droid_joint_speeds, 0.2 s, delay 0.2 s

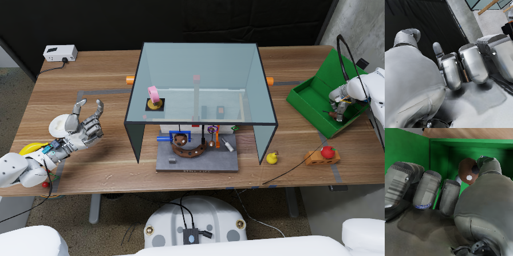R joints -28 -60 -24 -70 -54 16 53, 529 -588 60, -39 -47 -79, -91 31 27, 37, tips -64 -142 230, -63 -190 231, -28 -145 132, -7 -147 129, 13 -153 122. L joints -6 74 112 -72 -139 27 -64, 525 322 240, 30 -47 83, 24 -81 -54, 30, tips -67 148 218, -68 187 219, -33 152 123, -12 153 120, 8 160 113. Camera 33 31 868, 51 -3 -86, -7 -100 0

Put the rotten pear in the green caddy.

[-0.02, 0.03, -0.03, 0.04, -0.03, -0.02, -0.07, 1.00, 0.000, 0.000, 0.000, 0.000, 0.000, 0.000, 0.000, 0.000, 0.000, 0.000, 0.000, 0.000, 0.000, 0.000, 0.000, 0.00, 0.00, 0.00, 0.00, 0.00, 0.00, 0.00, 0.67, 0.000, 0.000, 0.000, 0.000, 0.000, 0.000, 0.000, 0.000, 0.000, 0.000, 0.000, 0.000, 0.000, 0.000, 0.000]
